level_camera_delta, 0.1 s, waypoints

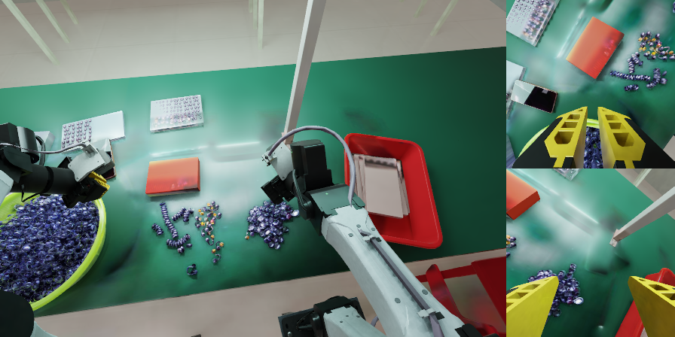R 85 541 311, -18 72 67, 77 -31 55, 92. L -384 536 274, 30 88 36, 65 9 -75, 13. Camera 705, 0 86 52, 100 0 0

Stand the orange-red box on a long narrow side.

R470507520501509510501 L508513520504510498489
